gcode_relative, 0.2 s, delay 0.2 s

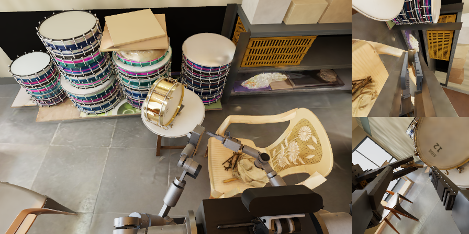R 519 -3 367, 54 84 0, 54 -35 -76, 44. L 538 36 370, 77 -46 -45, 37 -25 89, 8. Camera -46 230 1328, 58 -4 -81, -7 -100 1

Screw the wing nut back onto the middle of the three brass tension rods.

T1 G91 G1 X0.6 Y0.1 Z-0.2
T2 G91 G1 X0.0 Y0.0 Z0.0 A0.0 B0.0 C0.0 S0.0
